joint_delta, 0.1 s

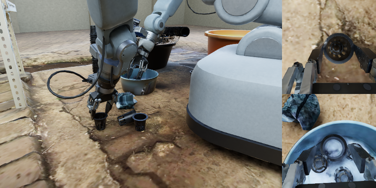R joints -1 63 -91 82 62 -15 -1, 381 21 73, 13 48 -87, 97 -26 0, 62. L joints 30 -20 71 -96 -80 1 -20, 294 348 53, 40 -11 -91, -26 -97 0, 55. Camera -176 809 402, 50 -78 -39, -84 -54 0

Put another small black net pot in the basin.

R527434511602529466554508 L490519498474503515498491
